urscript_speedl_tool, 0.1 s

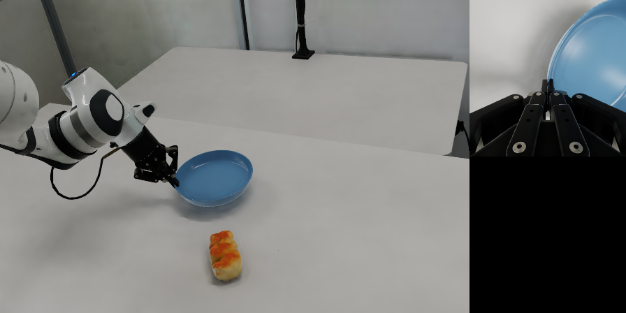R -239 679 931, 41 91 6, 91 -41 9, 3. Camera 736, -7 55 83, 99 13 0

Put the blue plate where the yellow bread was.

speedl(in_tool([0.000, -0.006, -0.004, -0.02, -0.02, 0.00]), a=5)
rq_move(254)
